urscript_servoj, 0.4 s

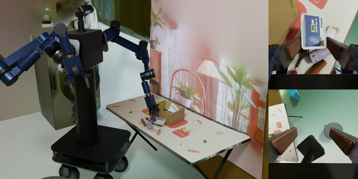R joints 51 -54 -153 -71 -117 -101, 237 -505 425, 29 1 -96, -65 -73 -20, 75. L joints 18 87 -55 121 -43 103, 511 25 49, 41 -22 -89, -10 -98 20, 57. Camera 941 -1612 897, -32 88 -34, 94 34 0
servoj([0.8967, -0.9445, -2.6734, -1.2435, -2.0412, -1.7559]) # right
rq_move(0) # right
servoj([0.3129, 1.5203, -0.9537, 2.1140, -0.7485, 1.8035]) # left
rq_move(61) # left

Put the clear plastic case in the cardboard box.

servoj([0.1121, 1.4067, -1.1339, 1.9647, -0.9560, 1.5361]) # left
rq_move(201) # left
